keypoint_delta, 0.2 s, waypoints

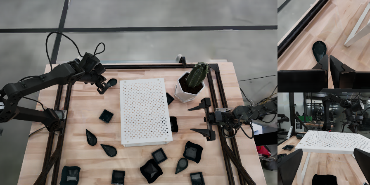R 237 723 175, -100 -1 -3, -3 -9 100, 80. L -180 775 402, 43 84 32, 59 0 -80, 0. Camera 914, 0 92 39, 100 0 0

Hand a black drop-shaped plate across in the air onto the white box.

L490563506504493511503493510
